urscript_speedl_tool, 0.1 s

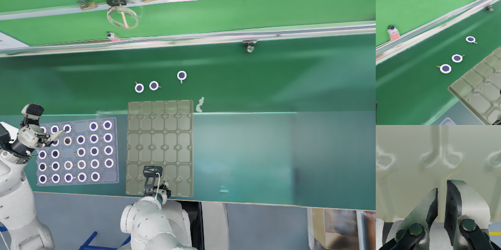R -222 799 -212, 0 99 16, 100 0 -1, 5. L -516 534 69, 64 11 76, 77 0 -64, 126. Camera 835, -15 99 6, 99 15 0

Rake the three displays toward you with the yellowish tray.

speedl(in_tool([-0.009, 0.001, 0.024, 0.02, -0.03, 0.01]), a=5) # right
rq_move(250) # right
speedl(in_tool([0.000, 0.000, 0.000, 0.00, 0.00, 0.00]), a=5) # left
rq_move(0) # left
